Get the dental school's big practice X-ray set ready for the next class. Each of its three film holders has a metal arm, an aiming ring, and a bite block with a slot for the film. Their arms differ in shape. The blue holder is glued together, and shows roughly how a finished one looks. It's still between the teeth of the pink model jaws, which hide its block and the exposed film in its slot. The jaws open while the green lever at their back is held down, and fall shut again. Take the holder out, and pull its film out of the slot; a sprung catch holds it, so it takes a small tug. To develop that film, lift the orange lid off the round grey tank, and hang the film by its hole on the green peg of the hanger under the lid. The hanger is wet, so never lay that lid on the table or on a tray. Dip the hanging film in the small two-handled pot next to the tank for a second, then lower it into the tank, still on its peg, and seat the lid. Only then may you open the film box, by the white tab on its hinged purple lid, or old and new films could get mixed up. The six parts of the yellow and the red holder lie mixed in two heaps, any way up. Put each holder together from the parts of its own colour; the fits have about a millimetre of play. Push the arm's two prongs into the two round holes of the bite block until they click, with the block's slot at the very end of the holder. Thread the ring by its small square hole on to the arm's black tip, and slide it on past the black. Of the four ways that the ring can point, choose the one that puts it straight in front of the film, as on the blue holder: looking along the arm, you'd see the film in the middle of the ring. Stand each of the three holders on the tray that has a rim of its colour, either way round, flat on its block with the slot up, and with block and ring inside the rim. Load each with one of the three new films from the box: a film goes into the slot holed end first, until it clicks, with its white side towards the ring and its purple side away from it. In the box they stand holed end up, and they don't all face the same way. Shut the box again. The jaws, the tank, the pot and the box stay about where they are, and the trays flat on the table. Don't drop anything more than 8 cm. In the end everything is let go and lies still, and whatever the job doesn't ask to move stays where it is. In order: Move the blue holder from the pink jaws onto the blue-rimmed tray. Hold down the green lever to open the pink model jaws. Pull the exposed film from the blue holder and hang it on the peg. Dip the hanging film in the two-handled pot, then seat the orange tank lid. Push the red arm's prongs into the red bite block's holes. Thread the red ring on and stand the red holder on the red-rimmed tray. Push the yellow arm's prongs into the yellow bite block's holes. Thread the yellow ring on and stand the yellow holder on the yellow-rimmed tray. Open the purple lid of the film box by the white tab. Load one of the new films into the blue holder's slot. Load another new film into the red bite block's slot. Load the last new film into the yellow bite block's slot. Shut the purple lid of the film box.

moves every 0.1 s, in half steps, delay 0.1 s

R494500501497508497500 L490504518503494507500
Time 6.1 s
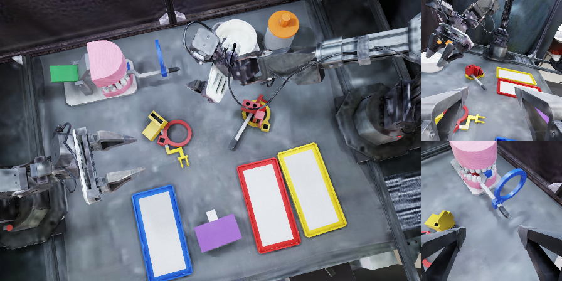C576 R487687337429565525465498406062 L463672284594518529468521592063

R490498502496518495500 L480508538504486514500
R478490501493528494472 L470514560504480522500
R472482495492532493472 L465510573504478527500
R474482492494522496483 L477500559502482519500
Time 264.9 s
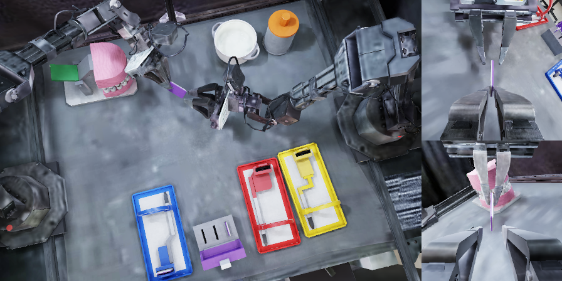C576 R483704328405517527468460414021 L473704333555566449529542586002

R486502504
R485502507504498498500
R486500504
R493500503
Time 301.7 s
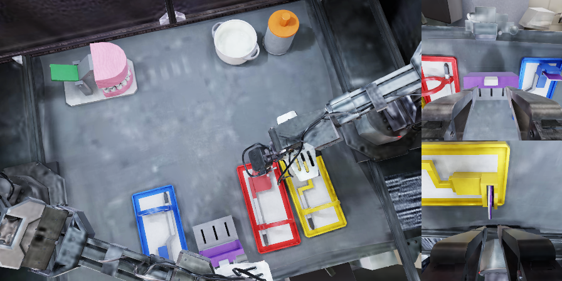C576 R560699293549586515529500404011 L508691227497600504596502529037

R525496511
R522502510
R517504508
R516504506
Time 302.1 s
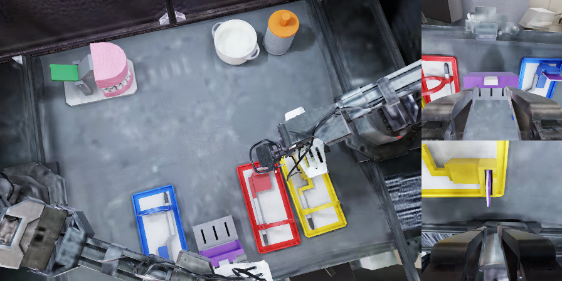C576 R564699295549586515529500404011 L508691227497600504595502530037

R516504506
R517504508
R511502506
R506500504
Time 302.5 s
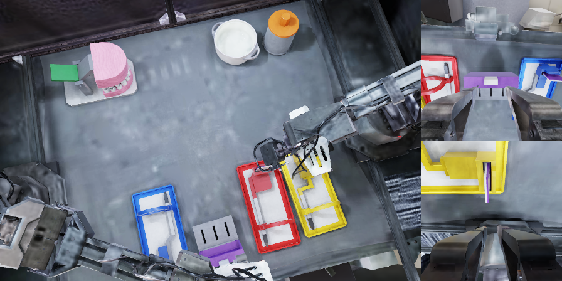C576 R566700296549586514529500404011 L508691227497600504595502530037

hold
hold
hold
hold
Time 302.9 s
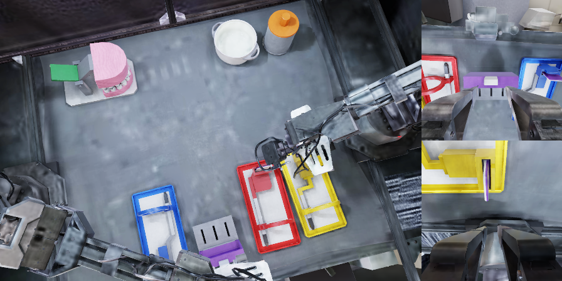C576 R566700296548586514529500404011 L508691227497600504595502530037

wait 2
L498516501
L499530503
L501536502
L501534502
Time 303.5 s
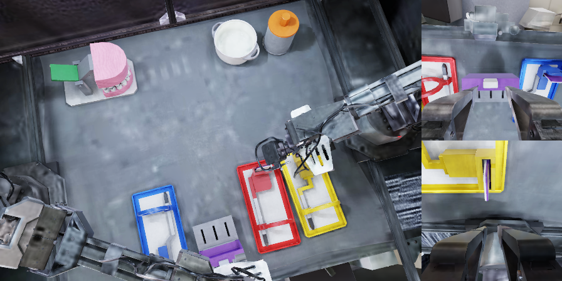C576 R566700296548586514529500404011 L508694227497600504595502530037

L501528502
L502526504
L502516504
L501508502
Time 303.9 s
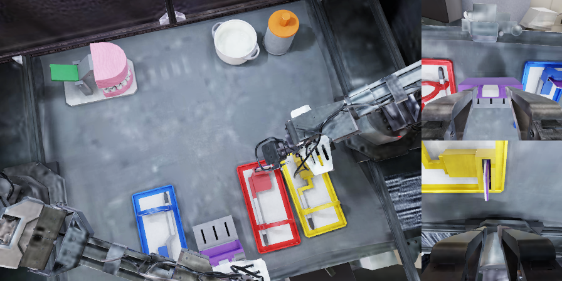C576 R566700296548586514529500404011 L508698227497600504596501530037

L501504502
hold
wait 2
L501502502502500499463
L501502502502500499463
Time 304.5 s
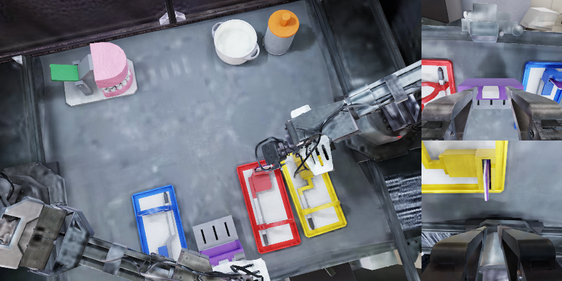C576 R566700296548586514529500404011 L508699227497600505596501530024

L500502500500500500476
L499502498500500500480
L500502500500500500480
L500500500500500500480
L498500501496500500490
L498496505490500498490
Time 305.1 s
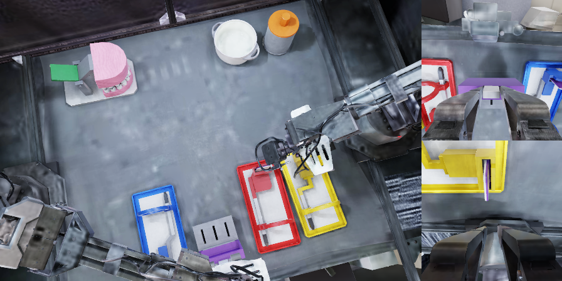C576 R566700296548586514529500404011 L508699227498600505596501530021

L497494512480500494490
L496492515470500492490
L494490520462500489490
L494490525457500489490
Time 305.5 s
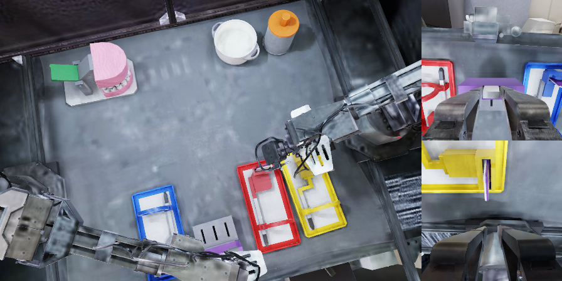C576 R566700296548586514529500404011 L507697229502599489596501529021

L492492526457498487490
L493492528455498488490
L493496528455498488490
L493498528455498488490
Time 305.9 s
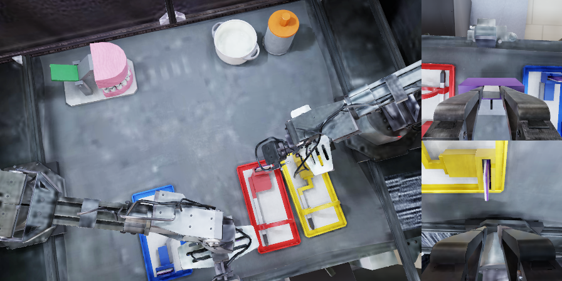C576 R566700296548586514529500404011 L506696233509594467596501529021

L493500528455498488490
L493500528455498488490
L493504528455498488490
L491506528455498488490
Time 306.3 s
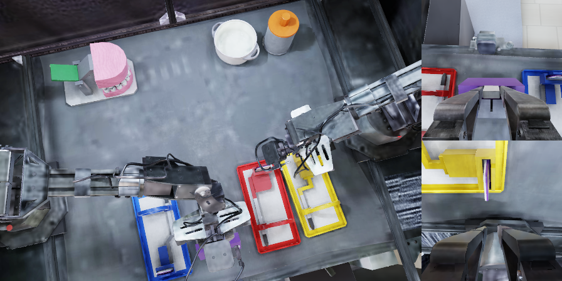C576 R566700296548586514529500404011 L504696238517579440596501528021

L493510528455498488490
L493510528452498487490
L495514528451498489490
L495516528451498489490
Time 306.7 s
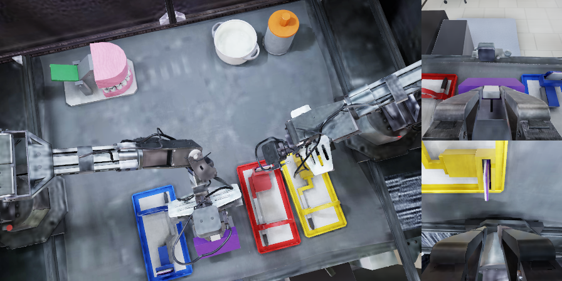C576 R566700296548586514529500404011 L503697242522559422596500527021

L495518527451498489490
L494518525450498488490
L495522522453498489490
L496520520458498491490
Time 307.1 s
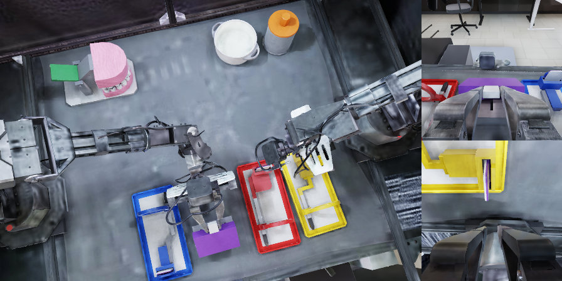C576 R566700296548586514529500404011 L502700246526535410596500528021

L496518515465498492490
L497516512470498492490
L496516511471500494490
L496516511472500493490
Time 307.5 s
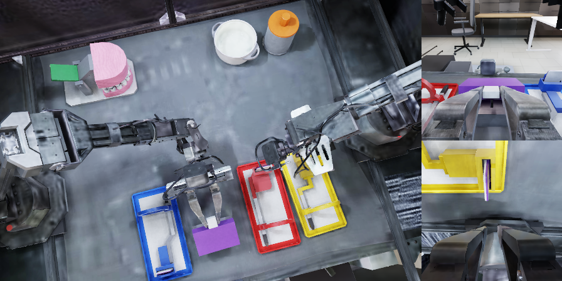C576 R566700296548586514529500404011 L501702248528517405596500528021

L497514508475500494490
L498512505480500496490
L500508504488500497490
L501506502493500499490
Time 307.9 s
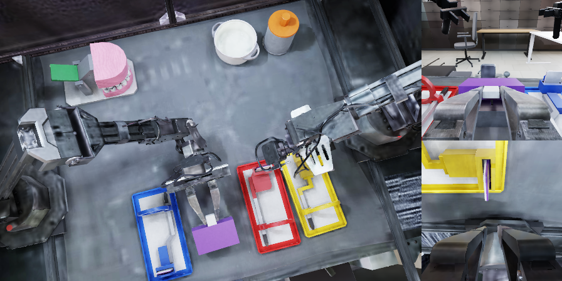C576 R566700296548586514529500404011 L501703249529507404596500529021

L501506502
L501506502
L501506502
L501504502
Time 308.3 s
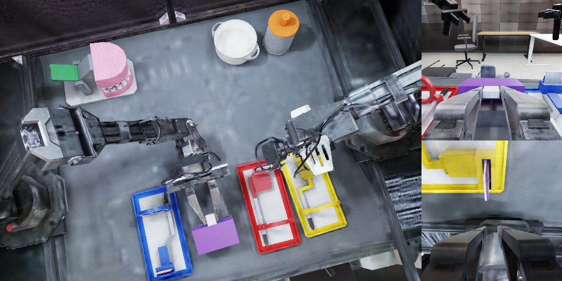C576 R566700296548586514529500404011 L501703249529505404596500529021

L500504500498502501516
L500504500500500500516
L500502500500500500514
hold
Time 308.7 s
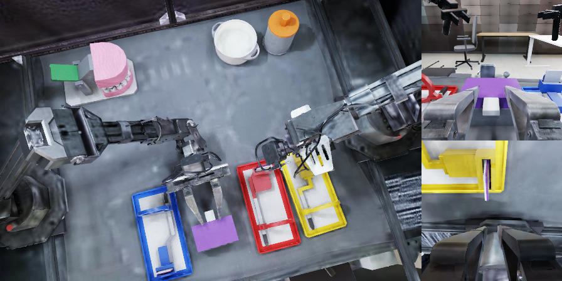C576 R566700296548586514529500404011 L501704249528505404596501528035

hold
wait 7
L497498517
L492498535
L493498532
